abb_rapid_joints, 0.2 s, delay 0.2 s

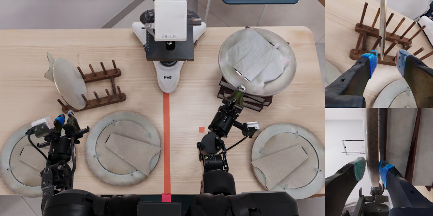R joints 9 -6 8 49 81 33 30, 373 -226 129, 86 -51 -2, -2 1 -100, 19. L joints 22 -21 -13 91 -45 -6 4, 303 286 138, 93 7 -35, 20 -92 35, 24. Camera 7 3 998, 34 1 -94, -2 -100 -1
T_ROB_R: MoveAbsJ [9.0,-6.5,7.5,49.5,80.9,33.0,30.5], vmax, fine, tool0;
T_ROB_R: g_MoveTo 18.6;
T_ROB_L: MoveAbsJ [22.1,-21.3,-12.6,90.8,-45.0,-6.0,4.5], vmax, fine, tool0;
T_ROB_L: g_MoveTo 23.6;

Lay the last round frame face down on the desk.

T_ROB_R: MoveAbsJ [5.9,-7.6,7.2,56.0,80.0,30.7,30.8], vmax, fine, tool0;
T_ROB_R: g_MoveTo 0.0;
T_ROB_L: g_MoveTo 24.0;
